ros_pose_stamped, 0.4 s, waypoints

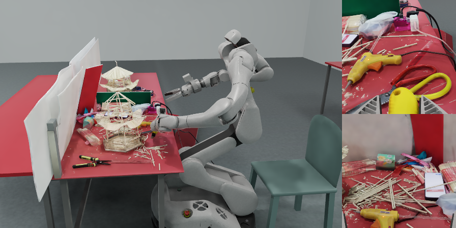R 356 -274 185, 93 -3 -36, -3 -100 2, 119. L 439 -47 69, 9 -90 -43, -99 -3 -14, 44. Camera 539 1788 822, -10 -93 -34, -99 10 0
right_pose: {position: {x: 0.3558, y: -0.2740, z: 0.1849}, orientation: {x: 0.825, y: -0.006, z: 0.564, w: 0.015}}
right_gripper: {position: 0.1190}
left_pose: {position: {x: 0.4388, y: -0.0469, z: 0.0687}, orientation: {x: 0.581, y: -0.615, z: 0.422, w: 0.326}}
left_gripper: {position: 0.0438}

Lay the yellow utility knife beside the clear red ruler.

left_pose: {position: {x: 0.4294, y: -0.0404, z: 0.0731}, orientation: {x: 0.583, y: -0.615, z: 0.420, w: 0.326}}
left_gripper: {position: 0.0000}
